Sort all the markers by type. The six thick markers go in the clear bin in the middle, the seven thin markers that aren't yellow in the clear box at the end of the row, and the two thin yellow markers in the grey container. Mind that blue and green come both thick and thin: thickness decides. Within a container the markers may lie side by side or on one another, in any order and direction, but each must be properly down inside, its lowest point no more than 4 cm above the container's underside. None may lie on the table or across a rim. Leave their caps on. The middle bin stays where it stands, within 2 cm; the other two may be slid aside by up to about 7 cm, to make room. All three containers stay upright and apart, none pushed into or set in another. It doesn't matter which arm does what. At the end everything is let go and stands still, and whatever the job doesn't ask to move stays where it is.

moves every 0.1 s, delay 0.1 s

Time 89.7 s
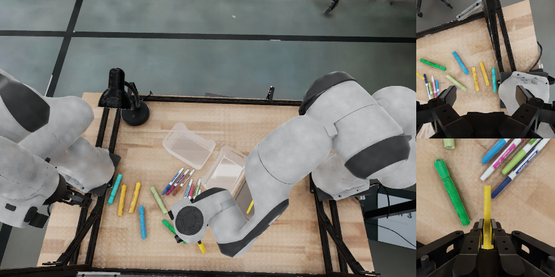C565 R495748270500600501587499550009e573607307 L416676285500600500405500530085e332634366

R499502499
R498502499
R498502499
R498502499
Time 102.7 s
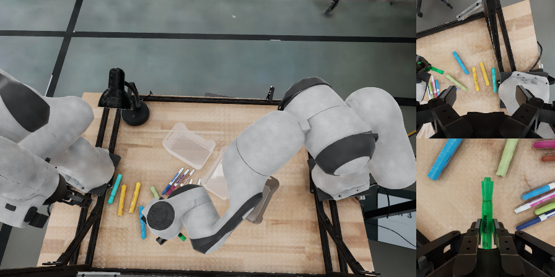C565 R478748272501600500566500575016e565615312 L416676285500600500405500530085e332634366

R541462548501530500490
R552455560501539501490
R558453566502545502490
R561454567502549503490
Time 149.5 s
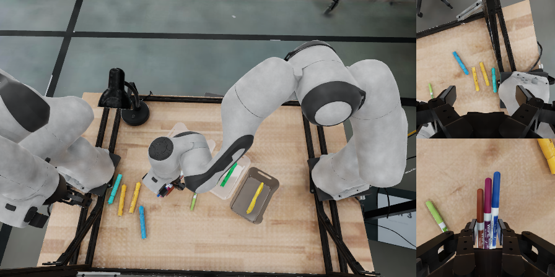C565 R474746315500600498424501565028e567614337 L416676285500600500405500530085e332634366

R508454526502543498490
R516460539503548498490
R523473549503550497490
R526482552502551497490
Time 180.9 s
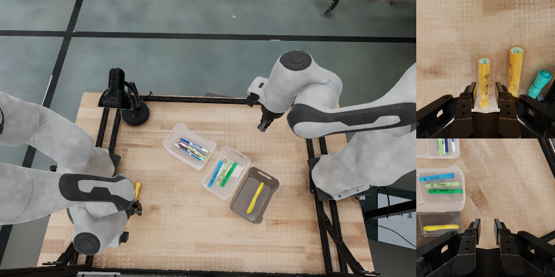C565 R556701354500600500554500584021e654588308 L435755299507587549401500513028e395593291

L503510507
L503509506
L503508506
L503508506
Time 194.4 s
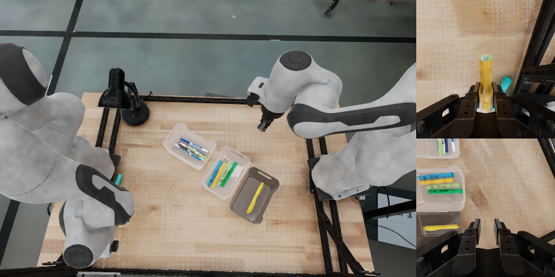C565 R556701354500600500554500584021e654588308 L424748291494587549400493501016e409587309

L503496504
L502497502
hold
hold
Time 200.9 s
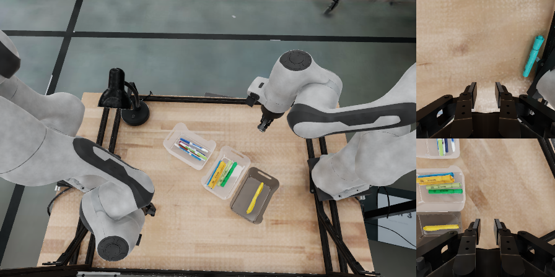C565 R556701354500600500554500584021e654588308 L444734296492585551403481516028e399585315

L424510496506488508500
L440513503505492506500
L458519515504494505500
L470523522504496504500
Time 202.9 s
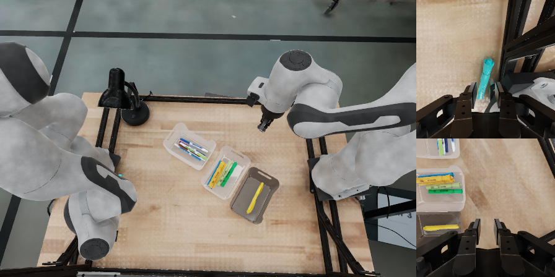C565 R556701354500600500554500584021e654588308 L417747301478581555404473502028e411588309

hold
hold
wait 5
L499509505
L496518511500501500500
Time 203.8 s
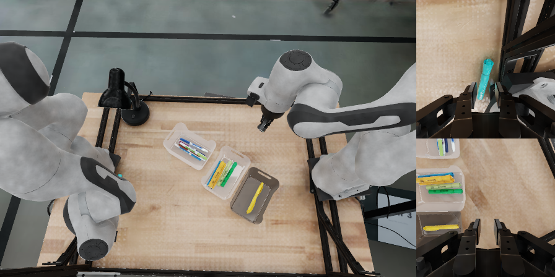C565 R556701354500600500554500584021e654588308 L417747300479581555404473503028e412588309

L494524515
L489526517
L487524515500498504500
L488520512500498503500
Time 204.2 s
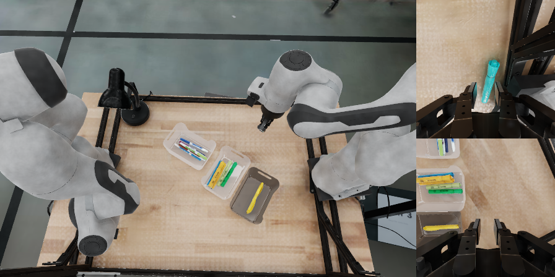C565 R556701354500600500554500584021e654588308 L417752304482581555403475505028e419590308

L490515509
L493512508
L494510507
L495509506
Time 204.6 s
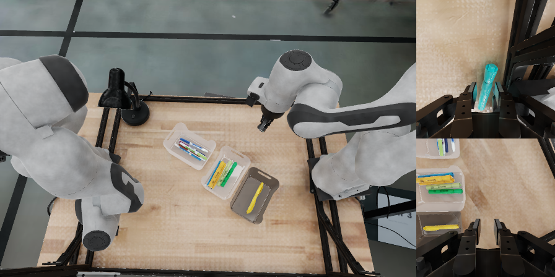C565 R556701354500600500554500584021e654588308 L415756306479581554404473504028e427593307

L495508506
L495508505
L496506504501501500472
L496505504501500501472
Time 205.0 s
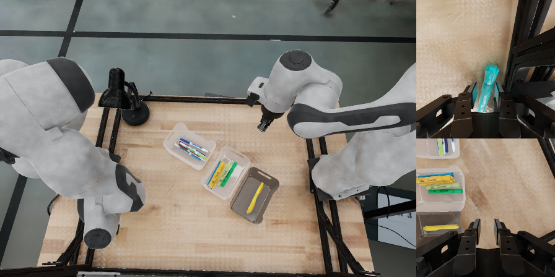C565 R556701354500600500554500584021e654588308 L415757307479581554404473504026e429594307

L496504503501500501476
L496501501501500501484e504502499
L500500500500500500485
L500500500500500500485
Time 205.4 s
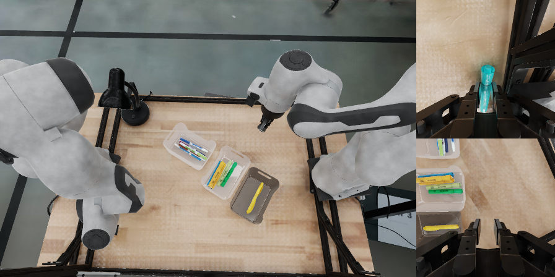C565 R556701354500600500554500584021e654588308 L415757306480582554404473505015e429594306

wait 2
L504492495501500501490
L508485490502500501490
L516470481
L525458476503501500490
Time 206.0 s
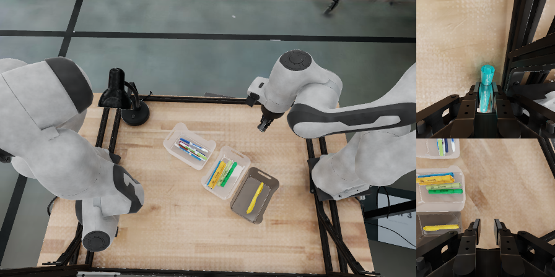C565 R556701354500600500554500584021e654588308 L415755303478582553404472503015e427593307

L523463483502502499490
L518474493502503499490
L510485503502503499490
L502492507
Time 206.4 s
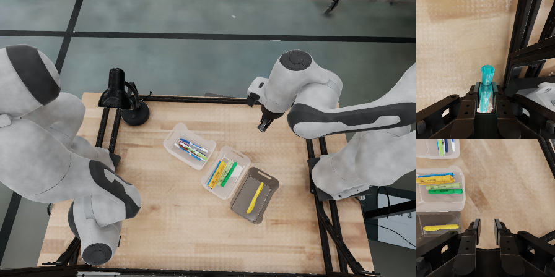C565 R556701354500600500554500584021e654588308 L420747297480582554404474503015e415588309

L498495507502501502490
L497496507502501503490
L499496506
L500497504
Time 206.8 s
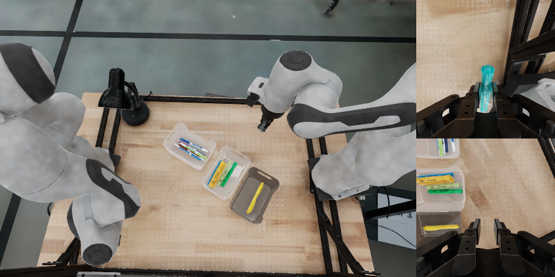C565 R556701354500600500554500584021e654588308 L420746298479581555404472504015e413588309

L501498502
hold
hold
hold
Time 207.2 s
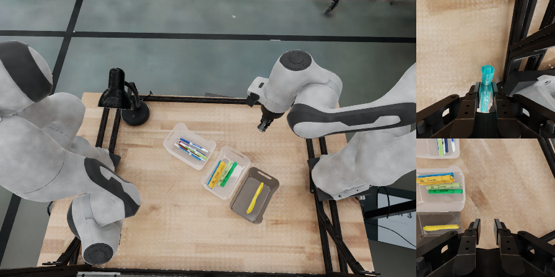C565 R556701354500600500554500584021e654588308 L421745298479580556404472504015e412588310

hold
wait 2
L513494500500501499490
L527488501500502498490
L553481506500506497490
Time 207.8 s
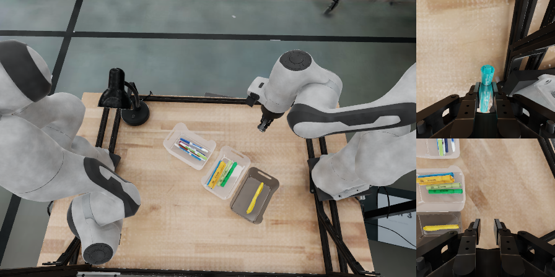C565 R556701354500600500554500584021e654588308 L421745299479580556404472505015e411587310

L575476511499508496490
L591474516499511495490
L598474520500513494490
L598476523500515494490
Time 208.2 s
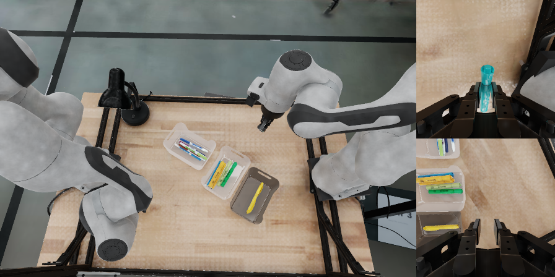C565 R556701354500600500554500584021e654588308 L441739302487582556404476513015e407586313

L597478523499516494490
L595480523499517493490
L596481522497517492490
L597485520496518491490
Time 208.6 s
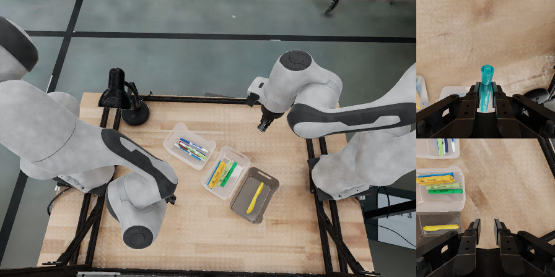C565 R556701354500600500554500584021e654588308 L468731309501582557406482528015e408586317

L597488520495518491490
L598496520494518492490
L598504519494517493490
L592522517494514495490
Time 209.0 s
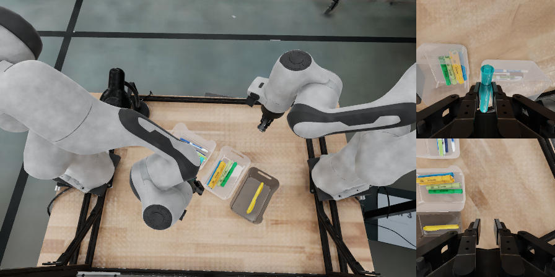C565 R556701354500600500554500584021e654588308 L496724317520582553411493545015e413586320

L586537516494511496490
L563558509495507499490
L544574503496503500490
L526574497496501500490
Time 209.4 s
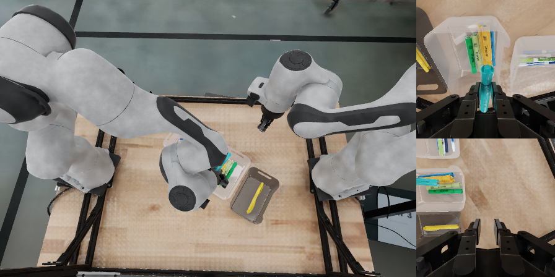C565 R556701354500600500554500584021e654588308 L517729323530582548417498555015e428590326

L516568494496500500490
L512549494497500500514
L512532495498500499512
L512519496498500498512
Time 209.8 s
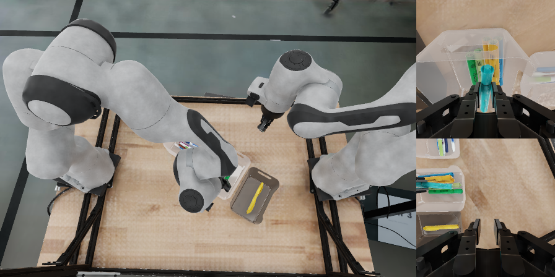C565 R556701354500600500554500584021e654588308 L520744323528584547417497556019e443598329

L511512497499500497500
L508511498499500497500
L506511498
L505512499
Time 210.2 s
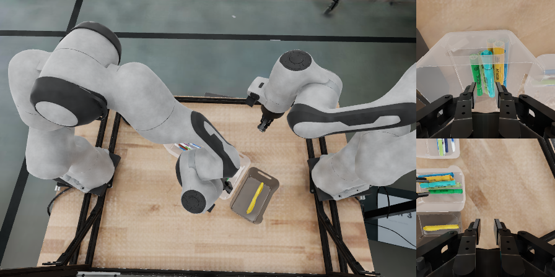C565 R556701354500600500554500584021e654588308 L521745323529584546417498556027e445600329

L504511498
L504509498
L503506498
L502502499
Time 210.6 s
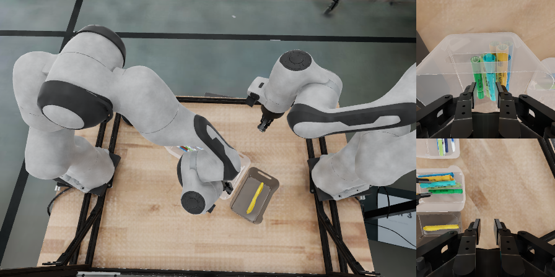C565 R556701354500600500554500584021e654588308 L522748322530584546417499556027e447601328

hold
L500498500
L499497500
L499498501
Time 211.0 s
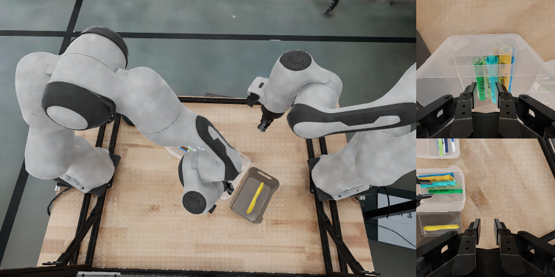C565 R556701354500600500554500584021e654588308 L523749322530584545417500555027e447602328

L499498501
L499498501
L499498501
L499498501
L499498501
L499486501
L499474501
L498451501
L495433501
L495421505
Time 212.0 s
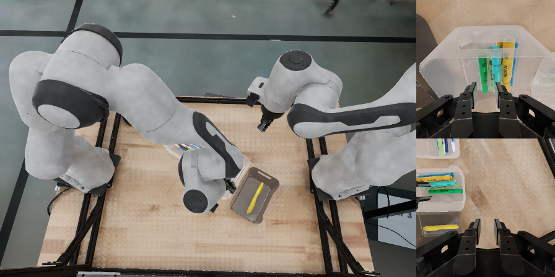C565 R556701354500600500554500584021e654588308 L525742322531583545417501555027e443599328

L495417510
L494432516
L494449520
L490473515500500503500
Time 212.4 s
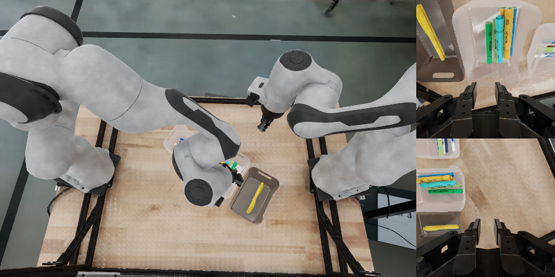C565 R556701354500600500554500584021e654588308 L528719323533583545417503555027e428590326

L488491509500500504500
L487502504499500505500
L488505501499500505500
L490505500499500504500
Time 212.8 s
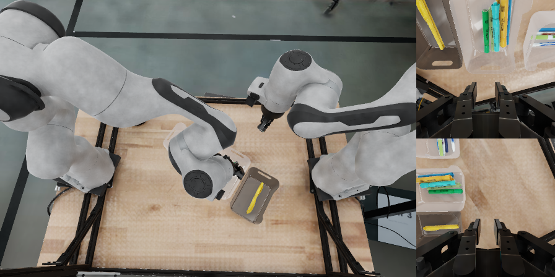C565 R556701354500600500554500584021e654588308 L528714326533583546417502555027e422588326

L492503500499500503500
L493502501
L495501501
L497499501
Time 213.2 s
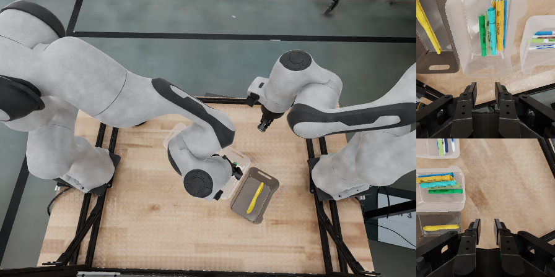C565 R556701354500600500554500584021e654588308 L526715326530584545417500555027e422588326

hold
hold
hold
hold
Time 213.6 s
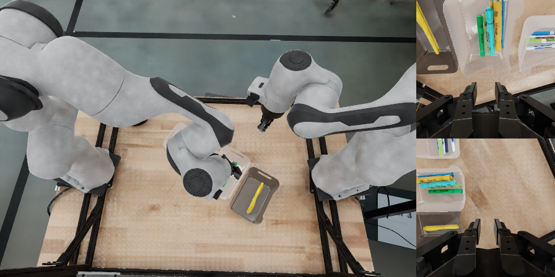C565 R556701354500600500554500584021e654588308 L525715327530584545417500555027e422588326

hold
hold
hold
hold
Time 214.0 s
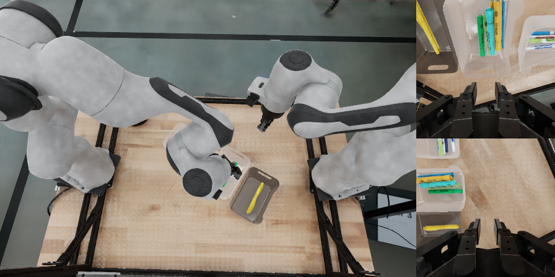C565 R556701354500600500554500584021e654588308 L525715326530584545417500555027e421588326

hold
hold
hold
hold
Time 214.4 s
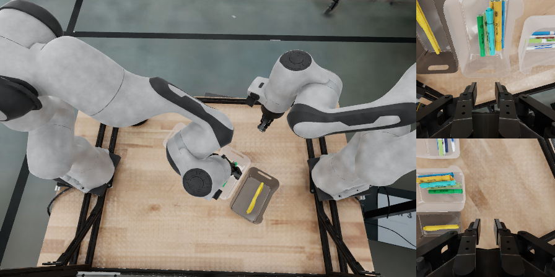C565 R556701354500600500554500584021e654588308 L525715326530584545417500555027e421588326

hold
hold
hold
hold
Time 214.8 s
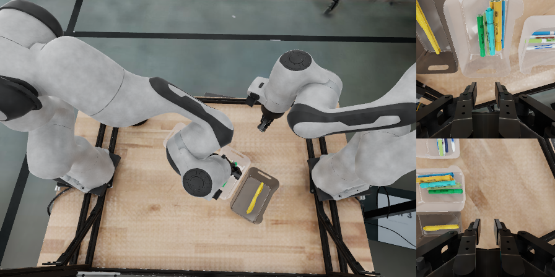C565 R556701354500600500554500584021e654588308 L525715326530584545417500555027e421588326

done
